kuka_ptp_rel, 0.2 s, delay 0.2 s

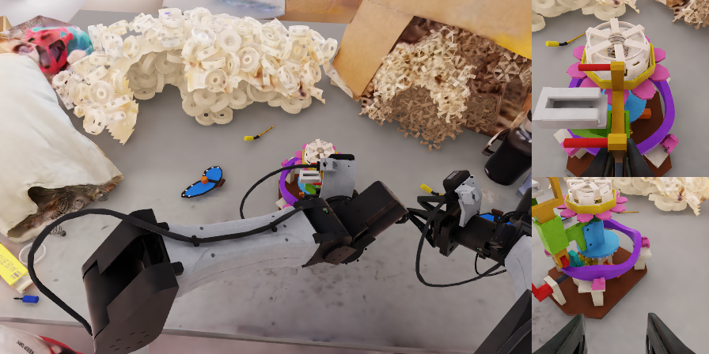R joints -29 85 54 -27 -66 -56, 347 -246 186, 63 70 -34, 74 -67 0, 39. L joints -57 105 82 -29 -51 -45, 354 -72 194, 86 10 -50, 12 -99 0, 9. Camera -66 -12 752, 62 8 -78, 13 -99 0

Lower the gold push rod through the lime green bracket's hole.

R: GRIP(39.9)
L: PTP_REL {A1 0.06, A2 0.03, A3 0.01, A4 -0.05, A5 0.03, A6 -0.01}
L: GRIP(25.7)
